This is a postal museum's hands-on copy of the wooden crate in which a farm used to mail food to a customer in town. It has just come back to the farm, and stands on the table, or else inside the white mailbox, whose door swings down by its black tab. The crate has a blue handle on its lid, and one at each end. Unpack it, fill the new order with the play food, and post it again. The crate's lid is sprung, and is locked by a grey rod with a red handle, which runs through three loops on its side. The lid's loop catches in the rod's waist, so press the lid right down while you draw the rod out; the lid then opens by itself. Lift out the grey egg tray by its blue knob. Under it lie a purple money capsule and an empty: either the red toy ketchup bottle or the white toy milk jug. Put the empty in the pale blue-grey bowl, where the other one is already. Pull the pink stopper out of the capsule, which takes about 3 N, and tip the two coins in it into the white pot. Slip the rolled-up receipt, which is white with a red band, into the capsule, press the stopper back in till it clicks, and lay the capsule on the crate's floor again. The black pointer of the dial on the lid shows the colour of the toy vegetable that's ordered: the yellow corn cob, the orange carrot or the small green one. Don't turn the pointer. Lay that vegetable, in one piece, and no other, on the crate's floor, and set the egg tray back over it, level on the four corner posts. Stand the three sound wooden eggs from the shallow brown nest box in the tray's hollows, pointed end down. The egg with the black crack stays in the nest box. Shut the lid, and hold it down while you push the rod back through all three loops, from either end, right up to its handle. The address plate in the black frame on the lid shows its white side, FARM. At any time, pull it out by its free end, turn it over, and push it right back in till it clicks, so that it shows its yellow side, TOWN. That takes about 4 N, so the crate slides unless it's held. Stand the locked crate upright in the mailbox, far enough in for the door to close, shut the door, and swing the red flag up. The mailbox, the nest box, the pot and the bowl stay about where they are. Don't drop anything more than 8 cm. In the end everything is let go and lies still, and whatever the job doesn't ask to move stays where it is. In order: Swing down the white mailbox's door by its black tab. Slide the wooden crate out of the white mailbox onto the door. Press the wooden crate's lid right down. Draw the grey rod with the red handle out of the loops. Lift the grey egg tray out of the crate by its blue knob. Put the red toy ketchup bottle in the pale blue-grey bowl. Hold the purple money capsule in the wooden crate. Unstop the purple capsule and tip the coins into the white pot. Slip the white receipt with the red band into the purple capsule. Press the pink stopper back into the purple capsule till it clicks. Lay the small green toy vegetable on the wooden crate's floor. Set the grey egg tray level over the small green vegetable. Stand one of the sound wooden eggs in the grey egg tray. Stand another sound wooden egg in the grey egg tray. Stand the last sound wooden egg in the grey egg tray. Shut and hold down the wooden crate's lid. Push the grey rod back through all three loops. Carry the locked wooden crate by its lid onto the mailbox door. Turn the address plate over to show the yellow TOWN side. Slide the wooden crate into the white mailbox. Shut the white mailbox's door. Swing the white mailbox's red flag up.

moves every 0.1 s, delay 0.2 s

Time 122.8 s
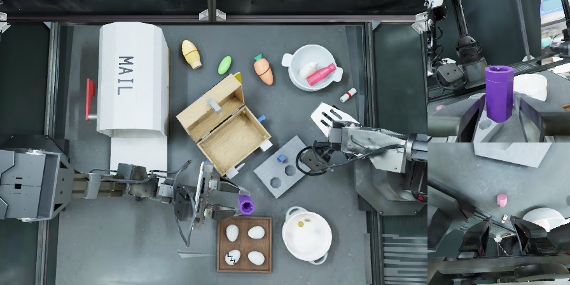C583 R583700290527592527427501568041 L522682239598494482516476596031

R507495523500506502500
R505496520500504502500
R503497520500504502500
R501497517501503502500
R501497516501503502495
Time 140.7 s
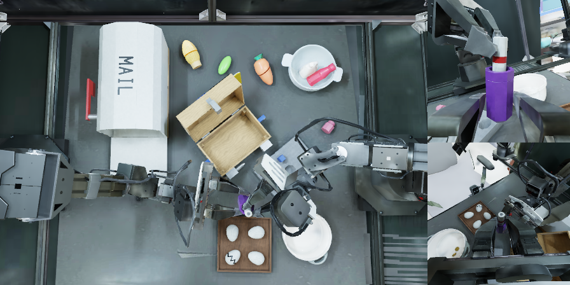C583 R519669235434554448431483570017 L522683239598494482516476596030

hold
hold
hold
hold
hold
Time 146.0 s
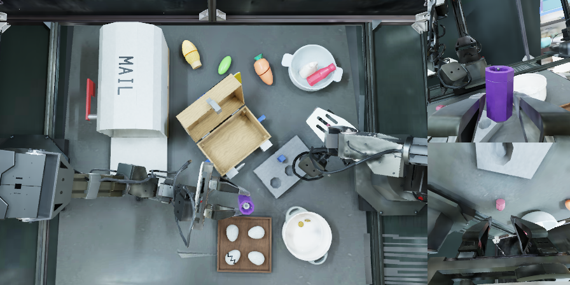C583 R579701286524593528424500564043 L522683239598494482516476596030

R501502502
R501502502
hold
hold
hold
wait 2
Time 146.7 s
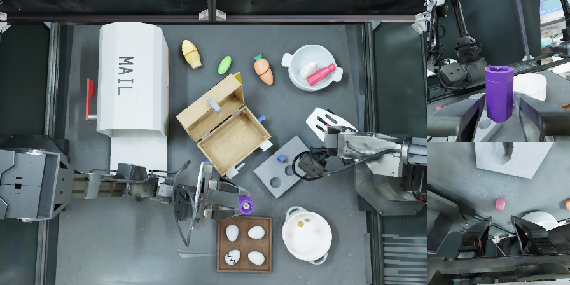C583 R579701286524593529423500564043 L522683239598494482516476596030

hold
R499507499
R498514498499500501500
R497518498
R498516498
R499512499
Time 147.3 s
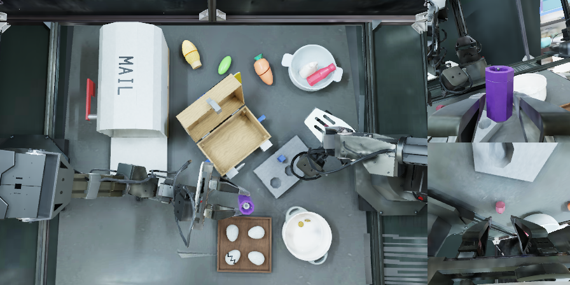C583 R578705286524593528424500565043 L522683239598494482516476596030

R499510499499499501500
R499509499
R500509500
R500508500
R500507500
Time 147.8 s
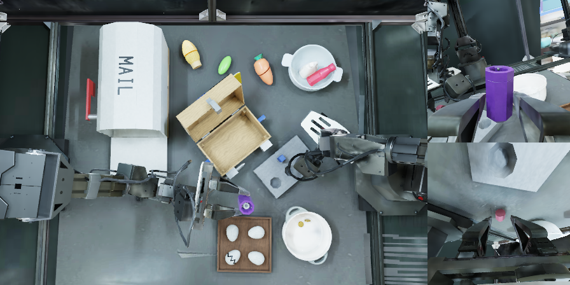C583 R578710285523593528423500564043 L522683239598494482516476596030

R500507500
R500504500
R501502500
hold
hold
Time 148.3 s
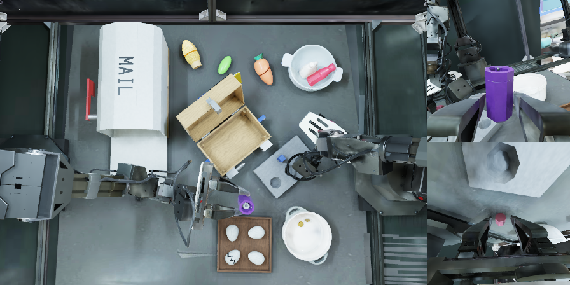C583 R578712285523593527423500564043 L522683239598494482516476596030

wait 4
R500500500500500500460
R499500500500500500460
R500500500500500500472
R500500500500500500478
R499500500500500500478
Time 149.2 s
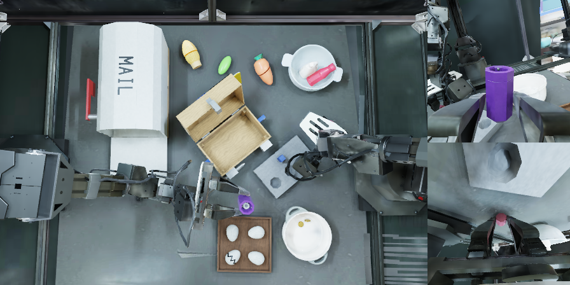C583 R578713285523593527423500564023 L522683239598494482516476596030

R499500500500500500478
R500489500
R499478500
R495470498499500502490
R490468496498500504490
R483471490495500507490
R477474485493499510490
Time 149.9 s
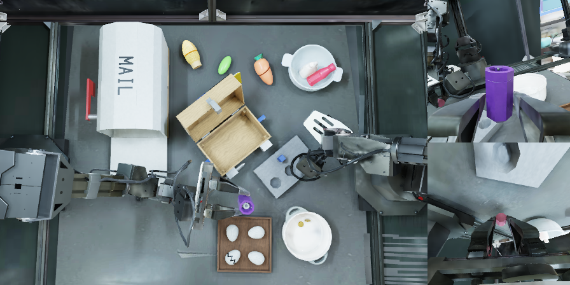C583 R579706285523593527423501564023 L522683239598494482516476596030

R471476479490499513490
R467477475488499515490
R472482479490498512490
R471481478490498512490
R468479476489498514490
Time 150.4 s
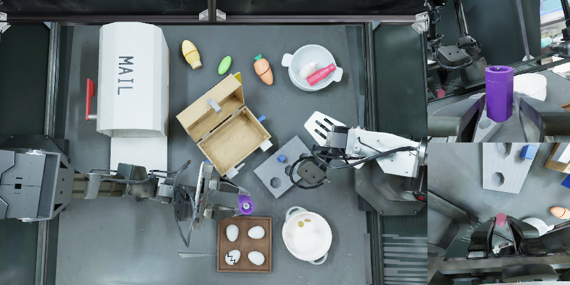C583 R571696278509598515424497565023 L522683239598494482516476596030

R471482479490498512490
R470481478490498513490
R467478475489498515490
R470480479491499513490
R470479478490499514490
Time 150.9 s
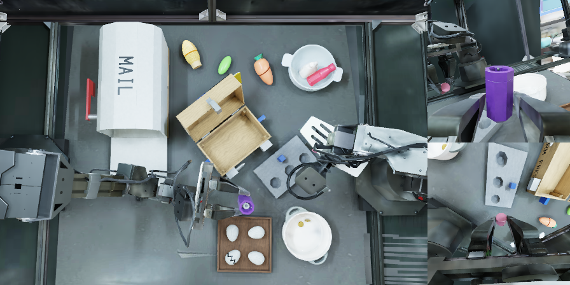C583 R562690269494600500424495565023 L522683239598494482516476596030

R467478475489498515490
R470479478490498514490
R469478478490498514490
R467476475489498515490
R471478479490499513490
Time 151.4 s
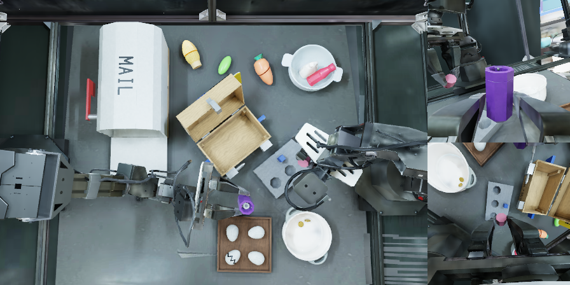C583 R552683261477596485425492566023 L522683239598494482516476596030

R470477477490499514490
R467474474489499516490
R471477478490499514490
R470476477490499514490
R467474474488499515490
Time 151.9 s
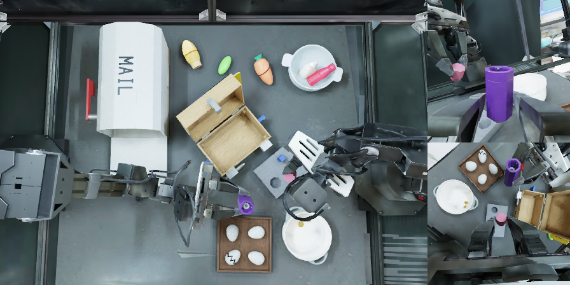C583 R541676251459586470426489567023 L522683239598494482516476596030

R471476477490499514490
R471476476490499514490
R469474474488499515490
R474478479490499512490
R476479481491499511490
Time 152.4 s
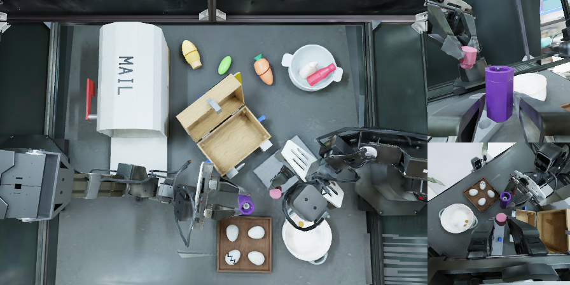C583 R532669243446574459428486568023 L522683239598494482516476596030

R476478480491499512490
R476479480491499511490
R478480482492500510490
R480485485493500509490
R482489486494499509490
